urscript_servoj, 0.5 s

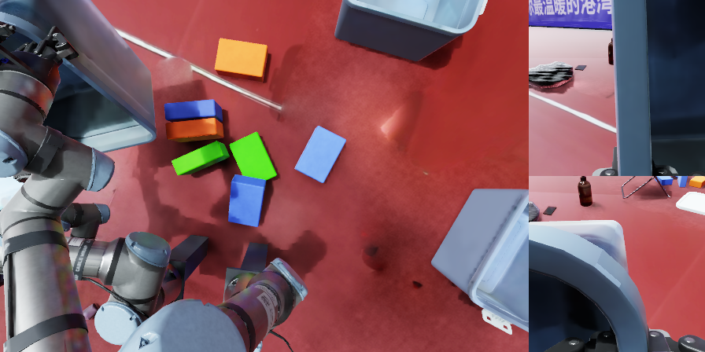R joints -36 -111 -100 -7 62 20, 645 288 711, 80 28 -54, 33 -94 0, 15. L joints -11 -153 -125 72 32 22, 446 569 404, 92 31 -24, 32 -95 1, 17. Camera 428 -198 1190, -4 5 -100, 11 -99 -6
servoj([-0.6348, -1.9312, -1.7484, -0.1229, 1.0745, 0.3477]) # right
rq_move(210) # right
servoj([-0.1867, -2.6759, -2.1806, 1.2541, 0.5622, 0.3846]) # left
rq_move(204) # left

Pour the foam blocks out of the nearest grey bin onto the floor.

servoj([-0.6000, -1.9643, -1.6531, -0.3232, 1.0670, 0.4572]) # right
rq_move(255) # right
servoj([-0.1045, -2.5567, -2.2305, 0.9039, 0.5260, 0.6674]) # left
rq_move(255) # left
